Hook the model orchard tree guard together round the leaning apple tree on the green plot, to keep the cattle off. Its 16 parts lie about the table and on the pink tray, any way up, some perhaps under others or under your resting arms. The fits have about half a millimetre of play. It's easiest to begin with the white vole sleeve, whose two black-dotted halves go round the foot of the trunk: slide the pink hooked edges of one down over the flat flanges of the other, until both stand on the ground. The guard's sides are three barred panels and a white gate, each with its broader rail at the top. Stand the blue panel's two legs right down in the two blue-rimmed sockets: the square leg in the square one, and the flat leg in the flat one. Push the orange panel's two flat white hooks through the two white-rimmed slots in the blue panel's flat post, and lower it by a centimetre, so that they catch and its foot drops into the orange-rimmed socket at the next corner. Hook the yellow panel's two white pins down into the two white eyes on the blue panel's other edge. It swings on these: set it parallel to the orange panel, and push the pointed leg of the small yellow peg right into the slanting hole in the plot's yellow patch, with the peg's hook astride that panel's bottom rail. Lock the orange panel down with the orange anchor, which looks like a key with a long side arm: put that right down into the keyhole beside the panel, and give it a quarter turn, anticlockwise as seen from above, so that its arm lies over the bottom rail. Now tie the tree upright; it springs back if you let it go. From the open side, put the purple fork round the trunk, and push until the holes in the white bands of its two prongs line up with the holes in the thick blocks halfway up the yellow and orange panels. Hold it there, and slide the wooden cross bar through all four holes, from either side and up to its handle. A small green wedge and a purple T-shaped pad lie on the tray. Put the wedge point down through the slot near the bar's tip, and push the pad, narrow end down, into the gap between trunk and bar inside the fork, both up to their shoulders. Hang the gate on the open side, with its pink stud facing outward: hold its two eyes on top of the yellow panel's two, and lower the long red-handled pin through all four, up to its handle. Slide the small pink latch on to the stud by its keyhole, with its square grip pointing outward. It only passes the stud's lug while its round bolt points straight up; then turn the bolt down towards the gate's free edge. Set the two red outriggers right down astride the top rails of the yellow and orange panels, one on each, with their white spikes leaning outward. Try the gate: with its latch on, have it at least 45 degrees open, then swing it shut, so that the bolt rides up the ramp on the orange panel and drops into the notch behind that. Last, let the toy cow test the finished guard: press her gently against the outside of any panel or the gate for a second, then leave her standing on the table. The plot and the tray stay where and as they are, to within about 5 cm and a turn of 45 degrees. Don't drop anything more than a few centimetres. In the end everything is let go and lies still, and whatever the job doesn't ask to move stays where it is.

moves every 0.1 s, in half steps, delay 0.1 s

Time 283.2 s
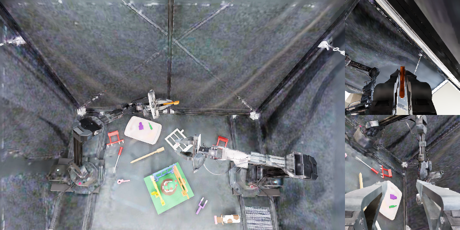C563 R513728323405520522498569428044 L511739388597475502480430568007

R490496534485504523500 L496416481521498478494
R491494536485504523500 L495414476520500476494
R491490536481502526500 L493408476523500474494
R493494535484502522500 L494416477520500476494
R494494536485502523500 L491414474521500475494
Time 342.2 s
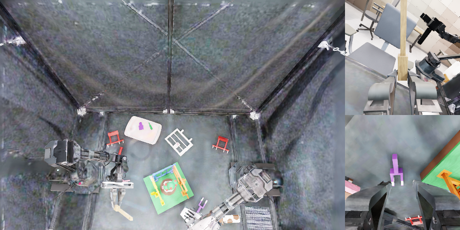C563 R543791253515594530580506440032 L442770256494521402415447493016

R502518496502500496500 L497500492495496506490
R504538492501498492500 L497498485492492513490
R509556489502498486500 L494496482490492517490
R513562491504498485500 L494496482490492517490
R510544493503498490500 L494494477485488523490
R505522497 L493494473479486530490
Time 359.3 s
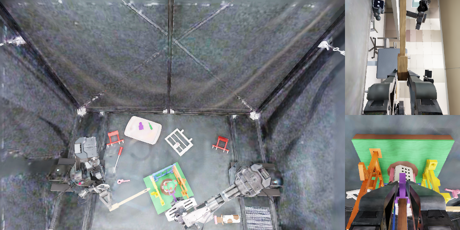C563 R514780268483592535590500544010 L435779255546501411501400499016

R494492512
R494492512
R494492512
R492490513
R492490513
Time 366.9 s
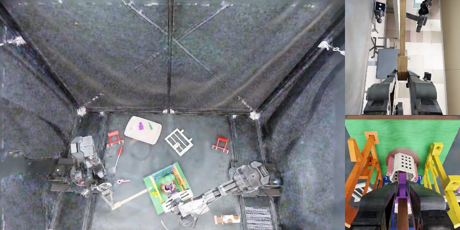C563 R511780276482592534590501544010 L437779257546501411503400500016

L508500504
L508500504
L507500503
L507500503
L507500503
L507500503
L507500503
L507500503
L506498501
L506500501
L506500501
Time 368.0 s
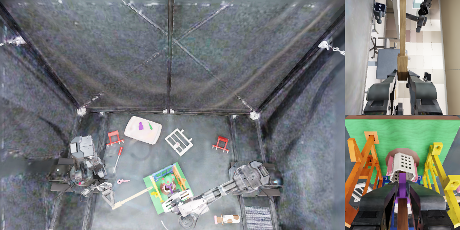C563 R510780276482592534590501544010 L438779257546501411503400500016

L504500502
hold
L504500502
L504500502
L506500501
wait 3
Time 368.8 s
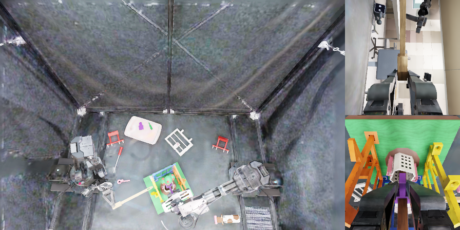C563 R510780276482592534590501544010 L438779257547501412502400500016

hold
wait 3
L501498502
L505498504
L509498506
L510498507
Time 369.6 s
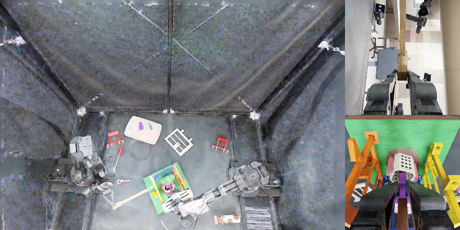C563 R510780276482592534590501544010 L439779257546501411503400500016

L513500508
L516500508
L516500508
L518498512
L523498515
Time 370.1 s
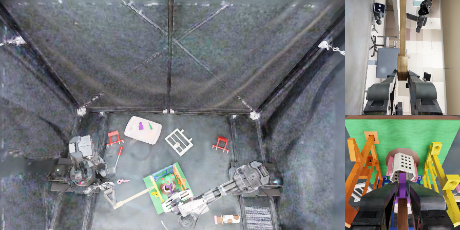C563 R510780276482592534590501544010 L440779258544501410503400500016

L526500516502494499490
L530500518502492499490
L500500500500500500490
L500500500
hold
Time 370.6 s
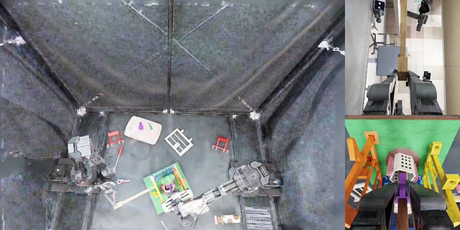C563 R510780276482592534590501544010 L440779257542501409503400500016

L505500504
L504500502
hold
L504500502
L504500502
L504500502
L497500502502498499490
L493500500
L493500500500498497490
L489500498
L485500496500500497490
L483500497
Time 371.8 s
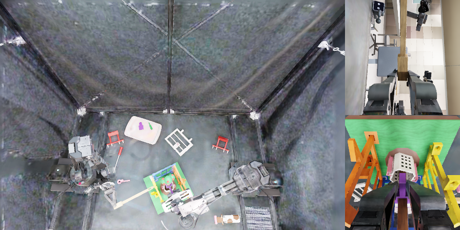C563 R510780276482592534590501544010 L440779257542501409501400499016

L483500497
L485498496
L486500498500500500490
L489500498
L492500499
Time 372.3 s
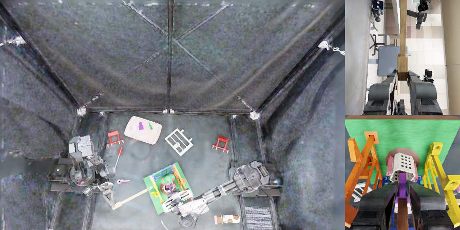C563 R510780276482592534590501544010 L438779257542501409500400498016

L492500499
L492498499
L492498499
L492500499
L492498499
L492498499
L492500499
L494498499
L494498499
L492500499
L494500499
L494498499
L494498499
L494500499
L494500499
L494498499
L493498500
L493500500
L494498499
L494498499
L493500497
L494498499
L494498499
L492500499
L492500499
L494498499
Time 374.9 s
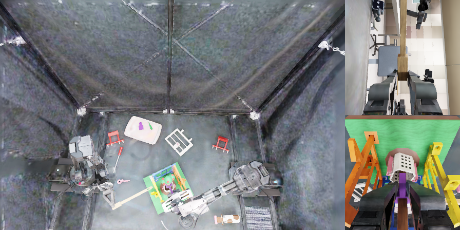C563 R510780276482592534590501544010 L438780257542501409500400498016

L493498497
L494498499
L493498500
L492498499
L493498497
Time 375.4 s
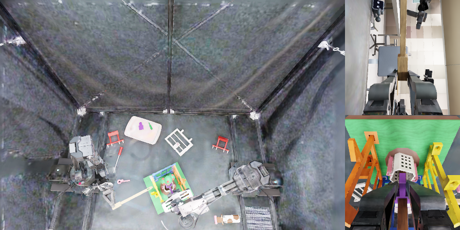C563 R510780276482592534590501544010 L438780257542501409500400498016

L493498497
L494498499
L492498499
L492498499
L492500499
L492498499
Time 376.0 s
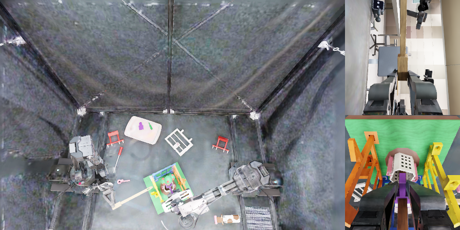C563 R510780276482592534590501544010 L438780257542501409500400498016

L492498499
L492498499
L493498497
L493498497
L494498499
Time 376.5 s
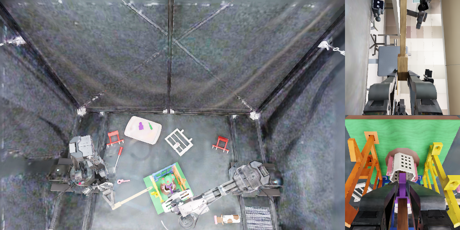C563 R510780276482592534590501544010 L438780257542501409500400499016

L494500499
L496498501
L494498499
L494500499
L494498499
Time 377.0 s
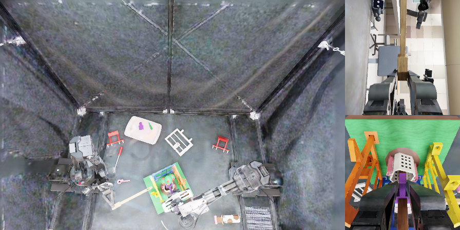C563 R510780276482592534590501544010 L438779257542501409500400499016

L496500498
L496500498
L498498501
L501496504
L505498507
L507498507
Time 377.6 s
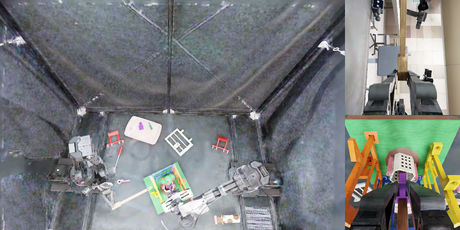C563 R510780276482592534590501544010 L438779257542501409501400499016

L513500508
L516500508
L516500508
L516500508
L519500509
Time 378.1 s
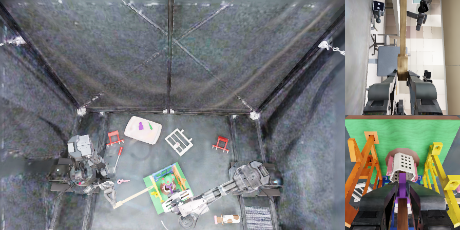C563 R510780276482592534590501544010 L440779258542501409502400499016

L517500510
L519498509
L520498510
L517500510
L517500510
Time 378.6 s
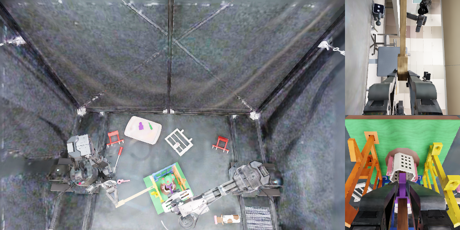C563 R510780276482592534590501544010 L442779259541501409501400499016

L521500512
L520500510
L520500510
L521500512
L520500510
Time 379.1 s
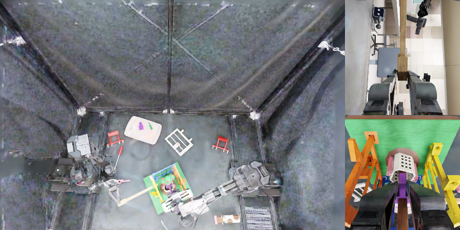C563 R510780276482592534590501544010 L445779261541501409501400499016

L521500512
L521500512
L518500512
L521500512
L521500512
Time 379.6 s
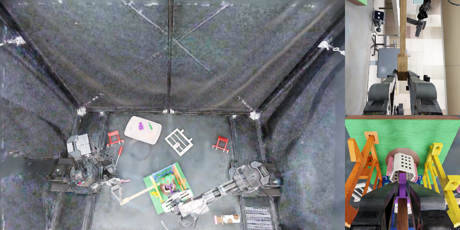C563 R510780276482592534590501544010 L448779262541501409501400499016

L520500510
L521502512
L521500512
L520500510
L521500512
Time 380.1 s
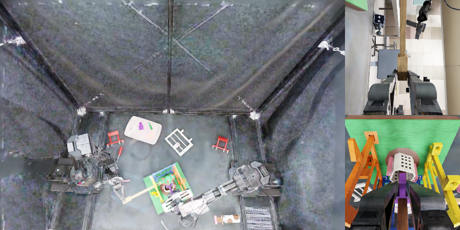C563 R510780276482592534590501544010 L451779264541501409501400499016

L521502512
L521502512
L521500512
L521500512
L518500512
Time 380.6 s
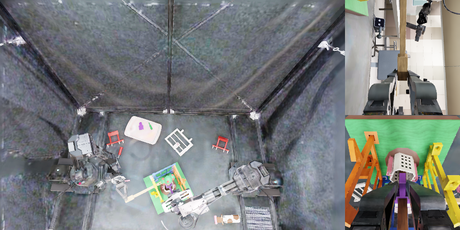C563 R510780276482592534590501544010 L454779265541501409501400499016

L520500510
L521500512
L522500514
L522500514
L522500514
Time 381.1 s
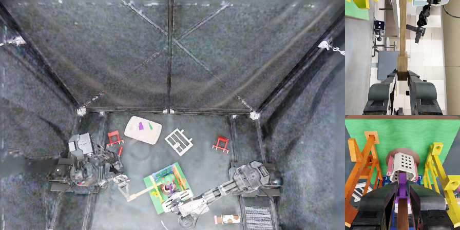C563 R511780276482592535590501544010 L456779266541501409501400499016

L521500512
L522500514
L522500514
L521500512
L522500514
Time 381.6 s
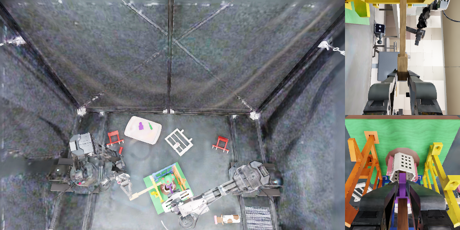C563 R510780276482592534590501544010 L459779268541501409501400499016

L525500514
L522500514
L522500514
L526500516
L526500516
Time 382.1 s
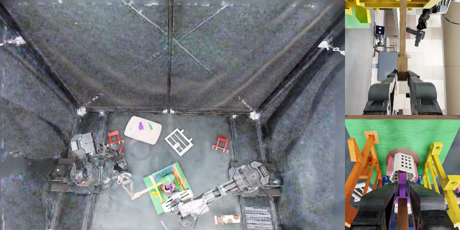C563 R510780276482592534590501544010 L461779268540501409501400499016

L527498517
L526500516
L526500516
L526500516
L526498516
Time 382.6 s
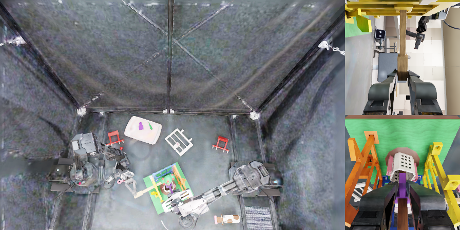C563 R510780276482592535590501544010 L465779270541501409501400499016

L522498514
L523498515
L524500517
L523500515
L523498515
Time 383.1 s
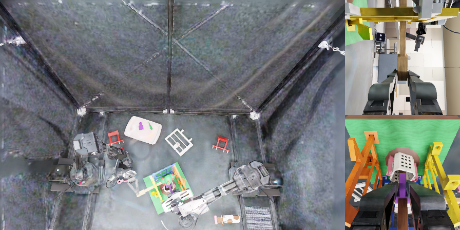C563 R510780276482592535590501544010 L468779271541501409501400499016

L524498517
L523498515
L523498515
L526500516
L523498515
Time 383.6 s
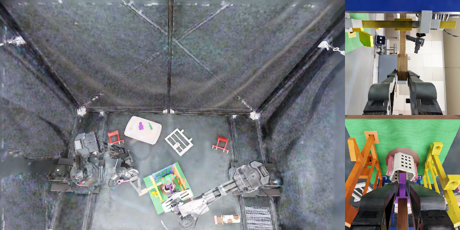C563 R510779276482592535590501544010 L471779273541501409501400499016

L523498515
L524498517
L524498517
L500500500500500500490
hold
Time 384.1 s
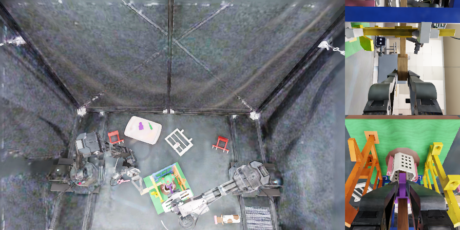C563 R510780276482592534590501544010 L472779274540501408501400500016

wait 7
L505498504
L509498506503496498490
L513498508
L517498510
L519498509
L524498513
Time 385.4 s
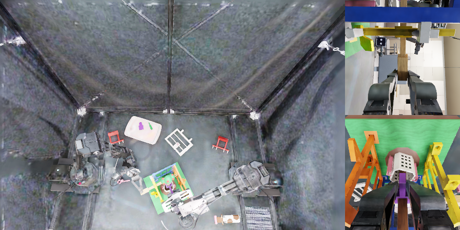C563 R510779276482592535590501544010 L472779274540501408501400499016

L529498516
L528498515
L529498516
L530498518
L527498517
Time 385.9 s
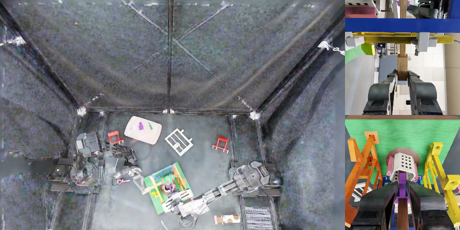C563 R511780276482592534590501544010 L475779275540502409501400499016

L526498516
L527498517
L527498517
L527498517
L527498517
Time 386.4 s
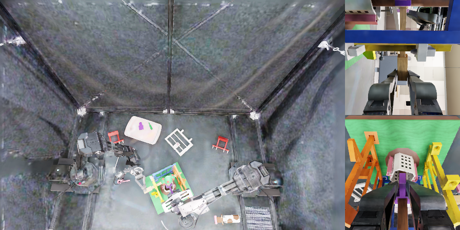C563 R510780276482592534590501544010 L477779276540502408501400499016

L500500500500500500490
L500500500
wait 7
L505498504500498500490
L507496507499496498490
L511496509
L514496510
L517496510
L521496512
L522496514
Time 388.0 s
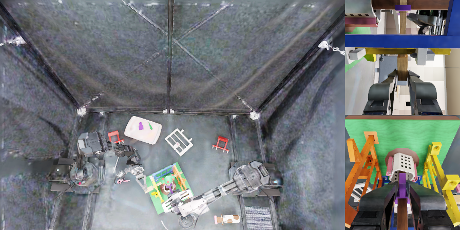C563 R510780276482592534590501544010 L478779276540502408501400499016

L522496514
L517496510
L513496508
L510498507
L510496507
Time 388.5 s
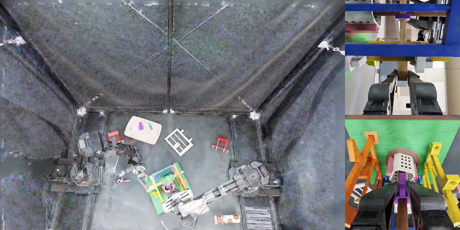C563 R510780276482592534590501544010 L480779277541502409501400499016

L509498506
L510498507
L510498507
L509498506
L509496506
L509498506
L509496506
L509496506
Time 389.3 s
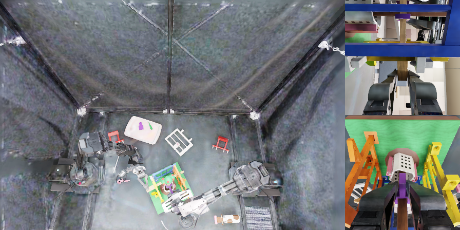C563 R510780276482592534590501544010 L480779277540502409501400499016

L509498506
L509496506
L509496506
L509498506
L509498506
